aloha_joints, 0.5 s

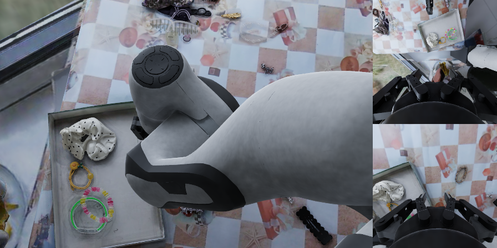R joints 4 13 35 -142 -18 150 12, 356 -4 85, -1 -3 -100, -6 -100 3, 54. L joints -1 -41 -1 -152 0 113 45, 335 300 328, 3 1 -100, -100 4 -2, 85. Camera 86 -73 952, 34 5 -94, 14 -99 0
[-0.014, -0.721, -0.018, -2.661, 0.001, 1.965, 0.791, 1.00, 0.063, 0.229, 0.619, -2.476, -0.306, 2.625, 0.216, 0.63]

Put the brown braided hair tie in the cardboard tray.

[-0.014, -0.721, -0.018, -2.661, 0.001, 1.965, 0.791, 1.00, -0.053, 0.272, 0.442, -2.548, -0.314, 2.773, 0.249, 0.83]
